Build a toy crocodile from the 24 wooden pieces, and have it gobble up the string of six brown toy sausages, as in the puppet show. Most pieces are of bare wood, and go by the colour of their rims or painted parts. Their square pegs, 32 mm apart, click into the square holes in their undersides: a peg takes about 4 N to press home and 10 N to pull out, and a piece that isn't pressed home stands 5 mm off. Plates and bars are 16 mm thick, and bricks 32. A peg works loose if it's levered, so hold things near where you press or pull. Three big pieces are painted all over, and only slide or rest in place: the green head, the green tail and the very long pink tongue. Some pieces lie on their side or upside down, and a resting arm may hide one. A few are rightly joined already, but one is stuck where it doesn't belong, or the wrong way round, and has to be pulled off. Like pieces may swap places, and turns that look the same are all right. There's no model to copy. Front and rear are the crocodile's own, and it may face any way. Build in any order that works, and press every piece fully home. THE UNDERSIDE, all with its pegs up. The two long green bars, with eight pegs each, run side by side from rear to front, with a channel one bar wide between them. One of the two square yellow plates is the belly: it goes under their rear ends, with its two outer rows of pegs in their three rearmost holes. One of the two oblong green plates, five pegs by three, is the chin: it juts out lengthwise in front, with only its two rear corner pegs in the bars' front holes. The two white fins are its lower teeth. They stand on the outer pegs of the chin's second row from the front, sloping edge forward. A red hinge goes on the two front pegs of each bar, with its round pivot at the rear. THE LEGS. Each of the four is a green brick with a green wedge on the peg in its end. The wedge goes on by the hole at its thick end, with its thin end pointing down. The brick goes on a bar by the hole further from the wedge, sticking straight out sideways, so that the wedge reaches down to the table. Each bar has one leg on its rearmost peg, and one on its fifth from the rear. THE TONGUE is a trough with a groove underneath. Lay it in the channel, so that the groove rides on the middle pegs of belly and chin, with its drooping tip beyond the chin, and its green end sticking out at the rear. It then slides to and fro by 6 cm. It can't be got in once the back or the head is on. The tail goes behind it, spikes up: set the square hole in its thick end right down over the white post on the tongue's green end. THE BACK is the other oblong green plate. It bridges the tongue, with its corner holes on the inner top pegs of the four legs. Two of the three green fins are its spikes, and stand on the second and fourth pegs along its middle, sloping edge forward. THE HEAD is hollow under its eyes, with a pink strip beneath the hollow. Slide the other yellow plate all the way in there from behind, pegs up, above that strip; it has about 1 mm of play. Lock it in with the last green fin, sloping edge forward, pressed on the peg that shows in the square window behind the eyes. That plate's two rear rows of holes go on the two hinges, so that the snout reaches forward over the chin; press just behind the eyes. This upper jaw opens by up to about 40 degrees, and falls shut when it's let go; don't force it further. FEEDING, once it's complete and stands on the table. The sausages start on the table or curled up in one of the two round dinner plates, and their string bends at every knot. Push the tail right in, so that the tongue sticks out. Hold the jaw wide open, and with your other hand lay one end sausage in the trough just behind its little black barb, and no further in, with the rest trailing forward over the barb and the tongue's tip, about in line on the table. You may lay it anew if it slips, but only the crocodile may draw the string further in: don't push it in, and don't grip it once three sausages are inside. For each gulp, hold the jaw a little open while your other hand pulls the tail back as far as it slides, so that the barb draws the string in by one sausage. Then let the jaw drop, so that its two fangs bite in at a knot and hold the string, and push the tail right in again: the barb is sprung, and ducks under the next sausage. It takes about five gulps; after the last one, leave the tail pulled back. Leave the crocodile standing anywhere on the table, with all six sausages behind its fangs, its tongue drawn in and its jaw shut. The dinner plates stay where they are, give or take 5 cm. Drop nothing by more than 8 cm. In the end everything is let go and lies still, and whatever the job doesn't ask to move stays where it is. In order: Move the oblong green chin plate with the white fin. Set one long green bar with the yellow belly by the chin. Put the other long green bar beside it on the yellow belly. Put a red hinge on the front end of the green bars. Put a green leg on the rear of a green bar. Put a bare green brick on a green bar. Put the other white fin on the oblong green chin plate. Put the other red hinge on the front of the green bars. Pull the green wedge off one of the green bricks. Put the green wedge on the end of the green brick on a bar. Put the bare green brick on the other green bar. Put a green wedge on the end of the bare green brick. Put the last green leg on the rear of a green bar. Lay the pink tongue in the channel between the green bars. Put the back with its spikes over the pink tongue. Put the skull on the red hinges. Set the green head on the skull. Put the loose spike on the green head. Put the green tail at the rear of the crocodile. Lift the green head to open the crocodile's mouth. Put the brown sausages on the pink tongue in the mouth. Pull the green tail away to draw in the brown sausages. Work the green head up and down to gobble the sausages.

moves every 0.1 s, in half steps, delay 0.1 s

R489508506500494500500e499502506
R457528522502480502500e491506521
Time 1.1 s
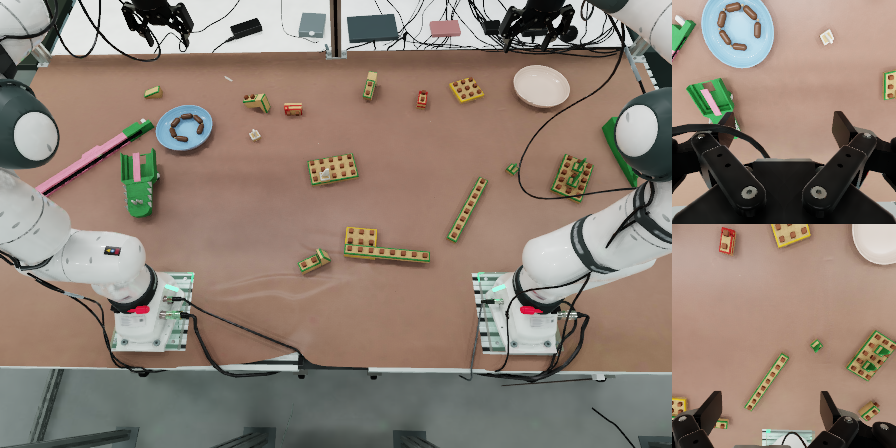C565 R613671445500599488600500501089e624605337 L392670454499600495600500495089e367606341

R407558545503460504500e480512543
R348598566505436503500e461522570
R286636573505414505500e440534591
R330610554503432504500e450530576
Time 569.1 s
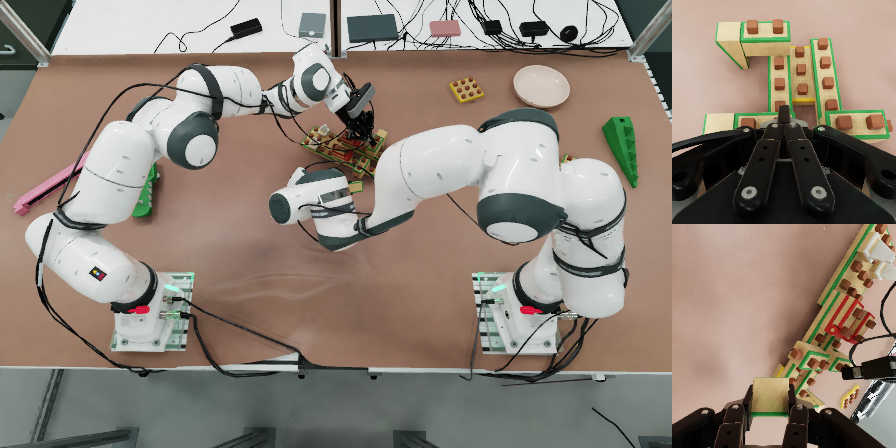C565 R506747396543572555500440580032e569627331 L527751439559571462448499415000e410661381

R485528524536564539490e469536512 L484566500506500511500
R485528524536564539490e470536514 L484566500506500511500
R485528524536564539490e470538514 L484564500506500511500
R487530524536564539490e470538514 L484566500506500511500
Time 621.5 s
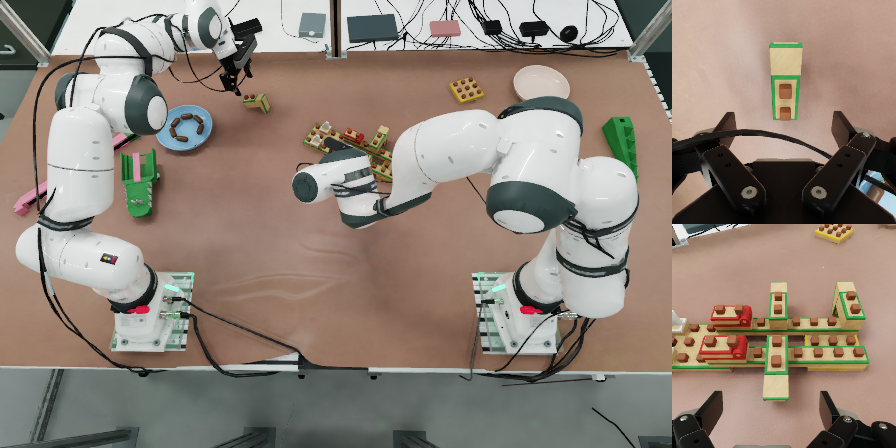C565 R510746411533572561587502451088e574623333 L416752501519598493465500406088e379651392

hold
hold
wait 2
L504522497500500502469
L507544495500498502469
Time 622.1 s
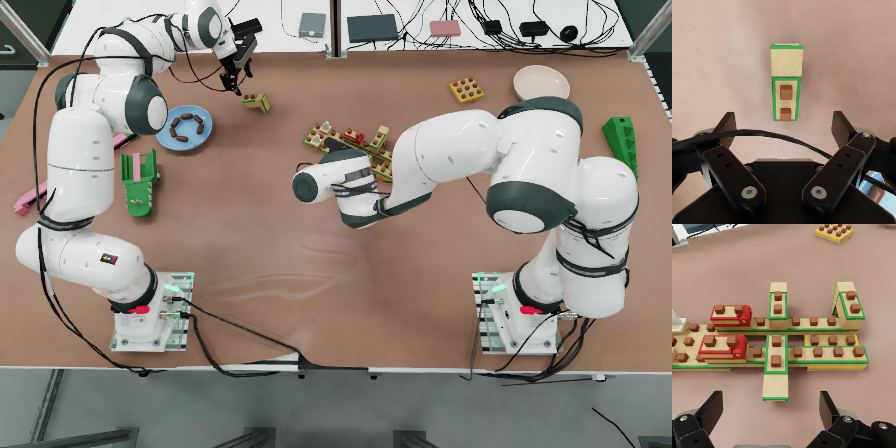C565 R510746411533572561587502451088e574623333 L416752501519598493465500406087e380652392

L511562494500498502470
L514574496502498502486
L514568498
L512556500
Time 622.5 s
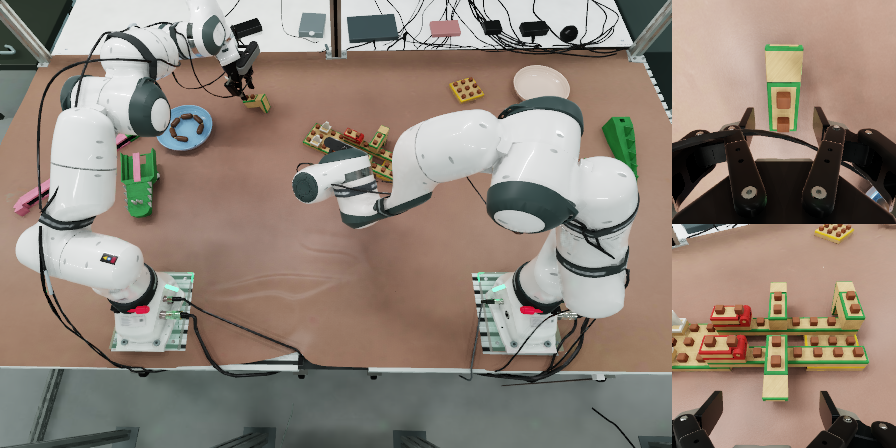C565 R510746411533572561587502451088e574623333 L417761500519598492465499406057e380655393

L508532501
L506514501
L505502503
L505498503
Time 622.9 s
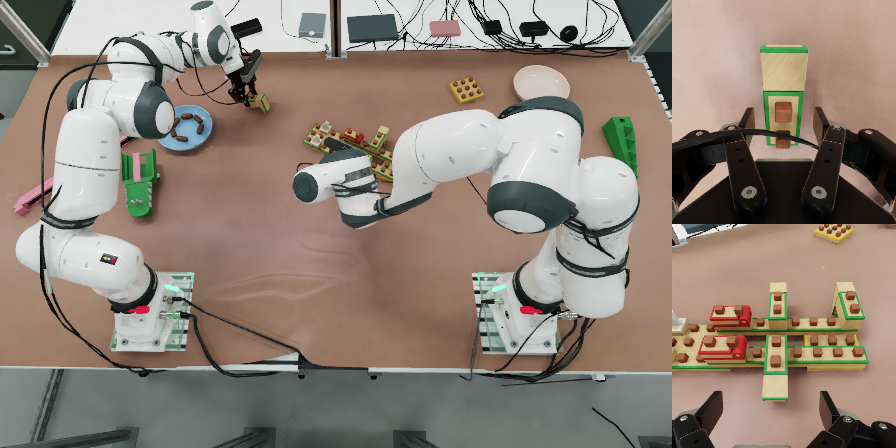C565 R510746411533572561587502451088e574623333 L418765499519598492465499406057e381658394

L503498504
L505498503
L502498502502500502460
L500498498500500502460
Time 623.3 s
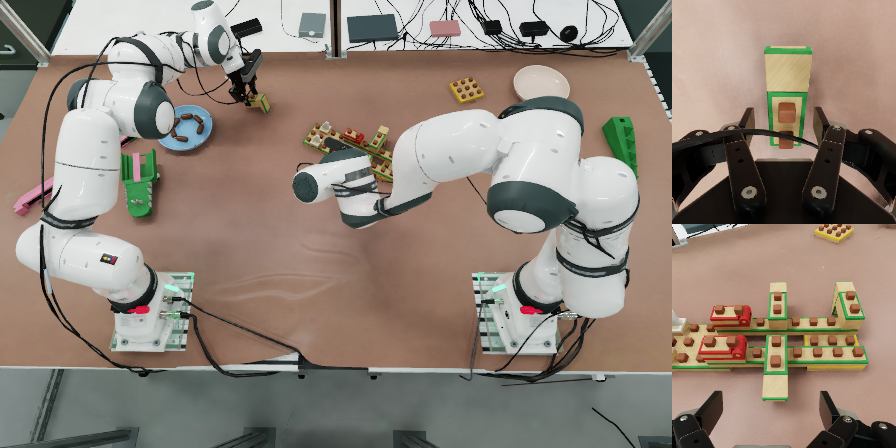C565 R510746411533572561587502451088e574623333 L419765500519598493465500406057e381658394

L498500498500498502460
L494500499500498502460
L494500499500498502468
L493500497500500502468
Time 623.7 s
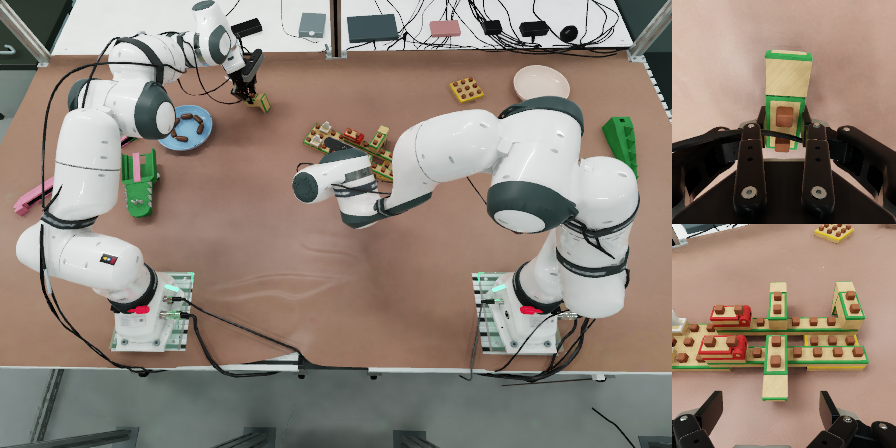C565 R510746411533572561587502451088e574623333 L419765500519598493465500406032e381658394

L495500497500500502468
L495500497
L495500497
L495500497
L495500497
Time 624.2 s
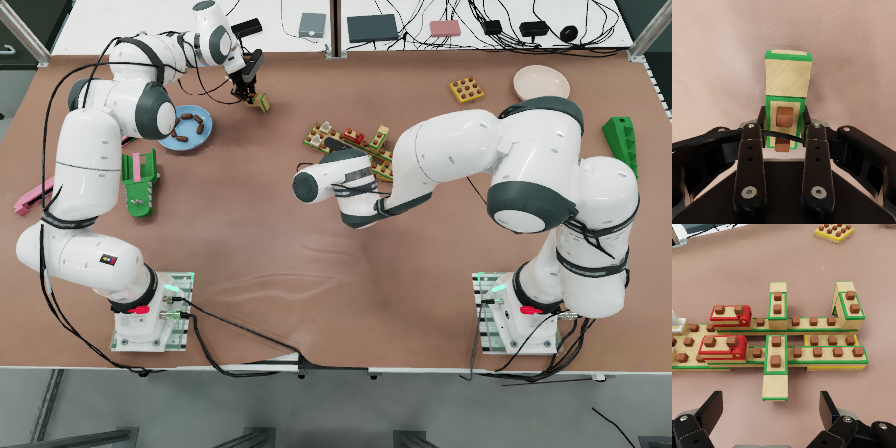C565 R510746411533572561587502451088e574623333 L419765500518598493465500406032e381657394

L497490496
L497482496
L499452496
L504424497
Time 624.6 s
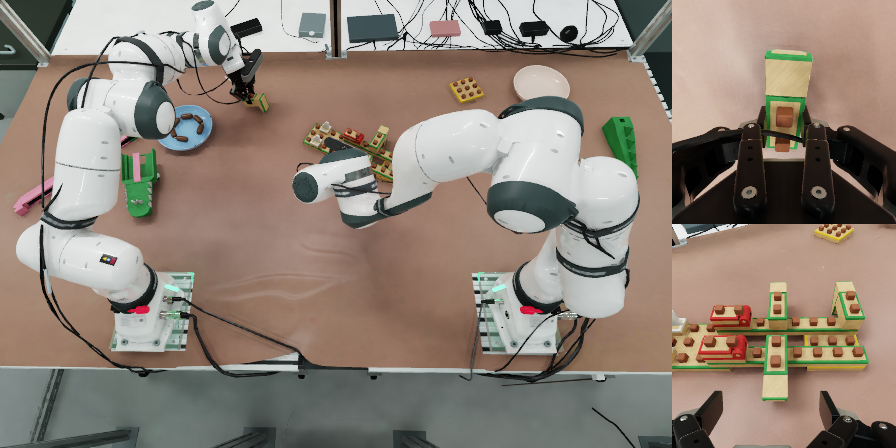C565 R510746411533572561587502451088e574623333 L418764500518598494466500406032e381656393

L505396495
L505380491
L503408490
L503444490
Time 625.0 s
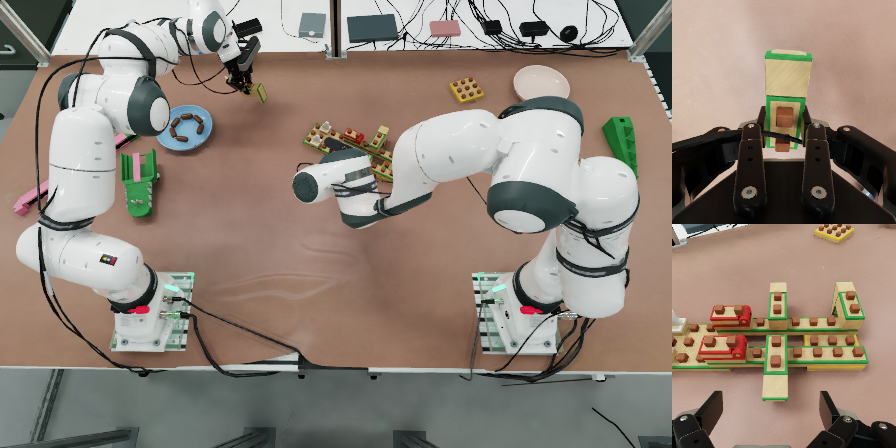C565 R510746411533572561587502451088e574623333 L418749501519598495466501406032e381651391

L503480490
L503502492
L503506493
L504502497
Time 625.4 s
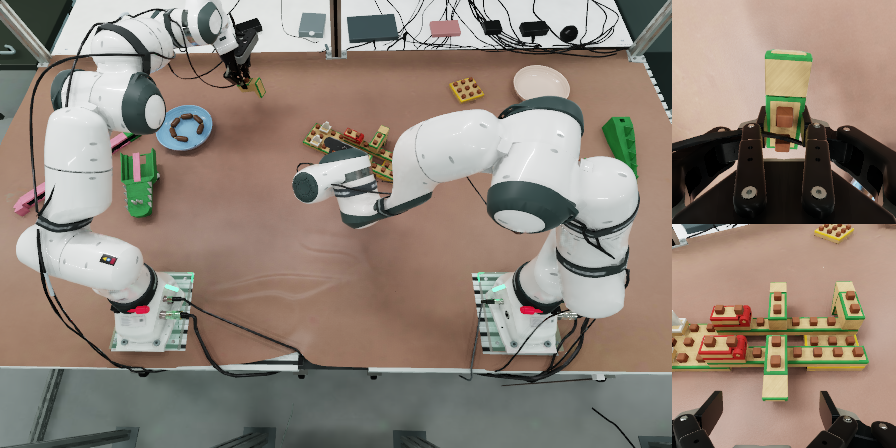C565 R510746411533572561587502451088e574623333 L418747500519598494466501406032e380648390

hold
L502498502
L501496504
L501496506
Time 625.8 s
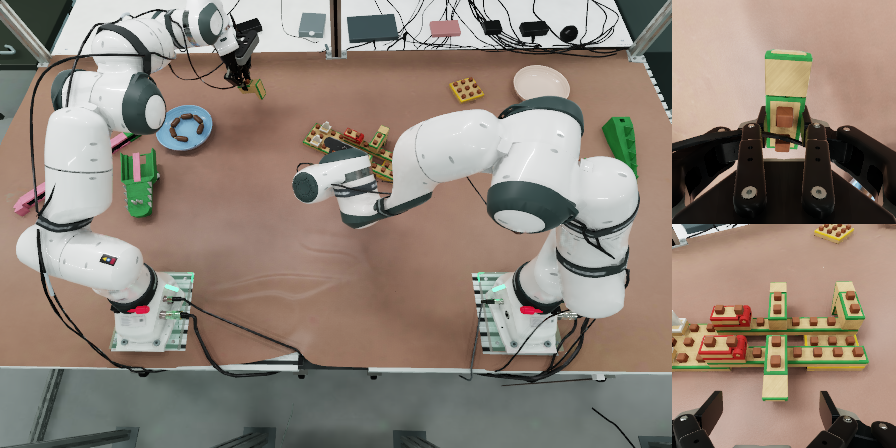C565 R510746411533572561587502451088e574623333 L418747499519598493466500406032e381648390

L499496506
L499498506
L499502504
L499504504
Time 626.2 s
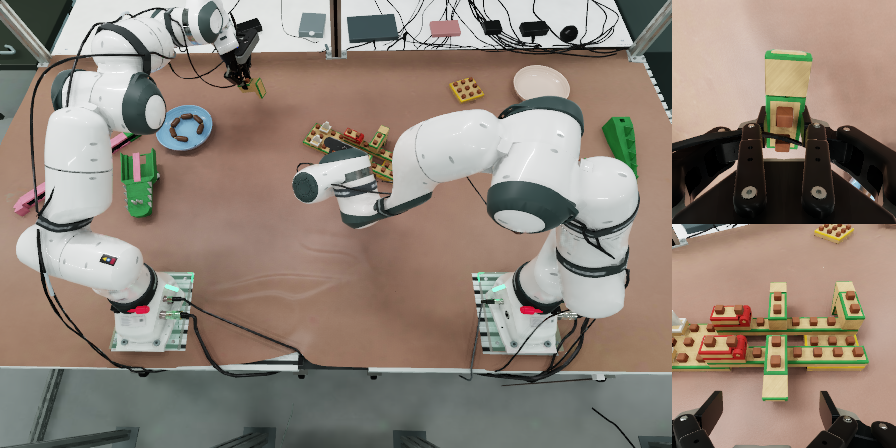C565 R510746411533572561587502451088e574623333 L418746499518598493465500406032e381648390

L499506504
L501506504
L500504502
hold
